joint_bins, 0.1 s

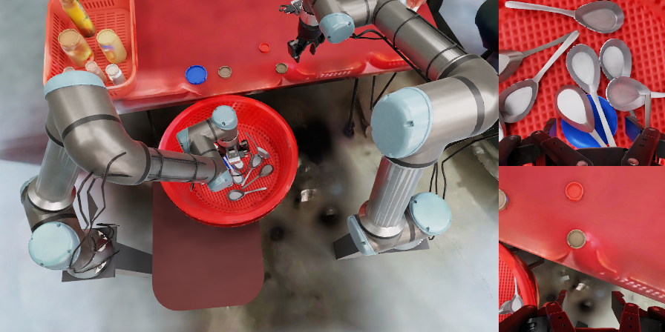R joints 101 -70 90 -110 -90 -194, 573 -248 165, 0 -1 -100, 43 -91 1, 58. L joints 23 -52 111 -148 -93 -77, 329 34 -109, -5 1 -100, -18 98 2, 87. Camera -151 -7 1116, 34 -2 -94, -9 -100 -1

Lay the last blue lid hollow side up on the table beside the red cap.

128 128 128 128 128 128 170 128 129 128 127 128 128 250
